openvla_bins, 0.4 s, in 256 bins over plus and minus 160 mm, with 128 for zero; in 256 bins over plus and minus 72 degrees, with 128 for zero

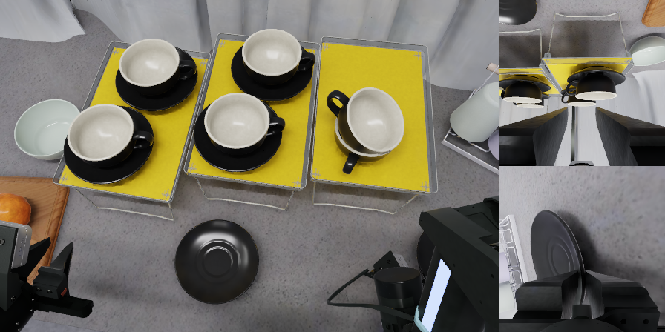R 329 213 695, 60 -14 79, -50 70 51, 8. L -243 105 500, 16 -48 86, -98 -16 9, 29. Camera 752, -2 -43 -90

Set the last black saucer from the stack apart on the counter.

126 126 121 131 133 126 0 128 128 128 128 128 128 84
